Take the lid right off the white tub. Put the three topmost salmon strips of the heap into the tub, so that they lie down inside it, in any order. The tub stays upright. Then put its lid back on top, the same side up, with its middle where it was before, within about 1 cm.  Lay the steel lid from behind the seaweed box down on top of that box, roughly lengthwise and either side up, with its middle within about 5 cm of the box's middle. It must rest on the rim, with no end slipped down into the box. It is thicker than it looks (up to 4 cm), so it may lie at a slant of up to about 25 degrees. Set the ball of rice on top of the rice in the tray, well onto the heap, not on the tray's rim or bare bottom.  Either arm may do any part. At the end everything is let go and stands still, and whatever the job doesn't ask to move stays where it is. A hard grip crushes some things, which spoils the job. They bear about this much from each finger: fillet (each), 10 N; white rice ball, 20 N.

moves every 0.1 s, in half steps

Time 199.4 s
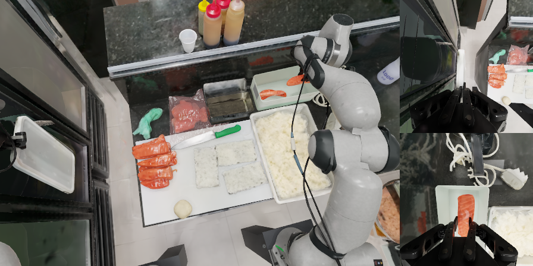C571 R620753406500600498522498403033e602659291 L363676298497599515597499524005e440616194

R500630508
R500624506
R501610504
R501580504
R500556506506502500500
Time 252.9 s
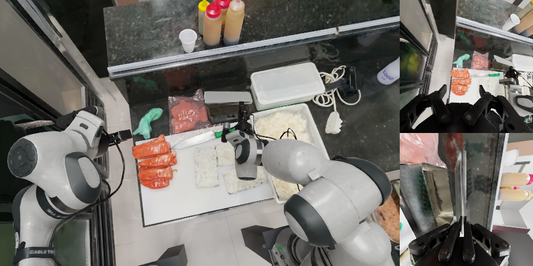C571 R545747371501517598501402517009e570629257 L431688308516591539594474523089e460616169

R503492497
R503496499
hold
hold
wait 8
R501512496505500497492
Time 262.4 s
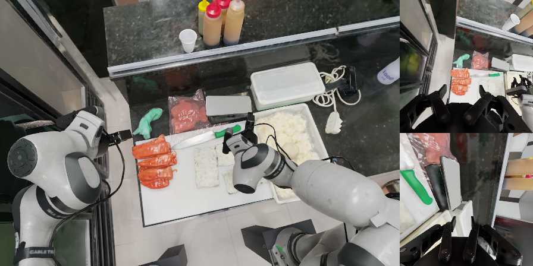C571 R551737349518542589502409542045e587617235 L431688308516591539594474523089e460616169

R499496504
R499498504
hold
hold
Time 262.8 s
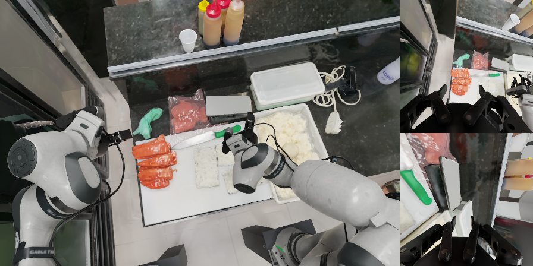C571 R551737349518542589502409542045e587617236 L431688308516591539594474523089e460616169

done
